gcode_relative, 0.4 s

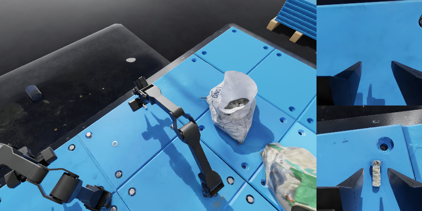R 504 36 59, 44 24 -86, 48 -88 0, 36. L 137 508 126, 5 10 -99, 59 -81 -6, 44. Camera -101 -13 944, 54 -4 -84, -10 -99 -2

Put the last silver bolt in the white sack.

T1 G91 G1 X4.7 Y-2.3 Z-30.9 A0.0 B0.0 C0.0 S36.3
T2 G91 G1 X0.0 Y0.0 Z0.0 A0.0 B0.0 C0.0 S43.7
